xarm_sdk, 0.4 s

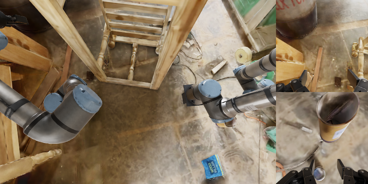R -122 -779 87, -38 19 -91, 45 89 0, 54. L 378 522 605, 48 -1 -88, 0 -100 2, 88. Camera -151 -25 1229, 20 -1 -98, -10 -100 -1
right.set_servo_cartesian([-122.2, -778.6, 87.2, 180.0, -25.0, 153.2])
right.set_gripper_position(520)
left.set_servo_cartesian([378.5, 521.9, 604.7, 178.8, -28.4, 0.7])
left.set_gripper_position(849)

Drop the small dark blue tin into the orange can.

right.set_servo_cartesian([-90.5, -812.1, 62.6, 179.9, -25.0, 153.3])
left.set_gripper_position(850)
